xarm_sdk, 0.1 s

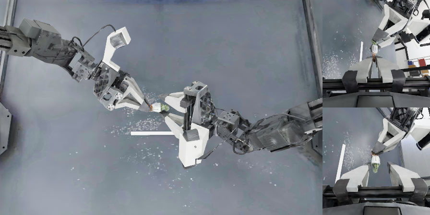R 46 -19 104, 45 81 -38, 65 0 76, 38. L 45 41 98, -46 -80 -39, -63 -1 77, 5. Camera -169 -9 788, 29 1 -96, 0 -100 -1
right.set_servo_cartesian([46.0, -18.7, 104.1, 116.6, -31.5, 136.6])
right.set_gripper_position(514)
left.set_servo_cartesian([45.3, 41.1, 98.3, 116.6, -30.1, -44.0])
left.set_gripper_position(63)

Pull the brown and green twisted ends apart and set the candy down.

right.set_servo_cartesian([45.4, -26.9, 97.0, 113.6, -27.3, 138.1])
right.set_gripper_position(515)
left.set_servo_cartesian([49.9, 38.4, 97.7, 112.3, -26.6, -42.0])
left.set_gripper_position(0)
